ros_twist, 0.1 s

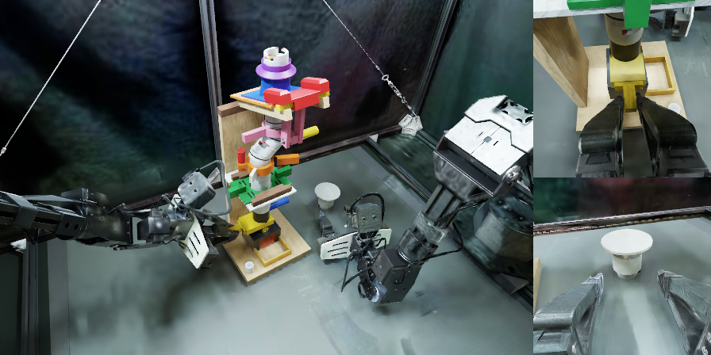R 209 -185 30, 98 -17 -8, -17 -98 0, 53. L 215 54 77, 7 -86 -50, -100 -9 0, 11. Camera -225 189 633, 67 -32 -67, -42 -91 1

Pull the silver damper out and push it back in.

right_twist: {linear: {x: 0.000, y: 0.000, z: 0.000}, angular: {x: 0.00, y: 0.00, z: 0.00}}
right_gripper: {position: 0.054}
left_twist: {linear: {x: -0.005, y: 0.031, z: 0.002}, angular: {x: 0.00, y: 0.00, z: 0.00}}
left_gripper: {position: 0.008}
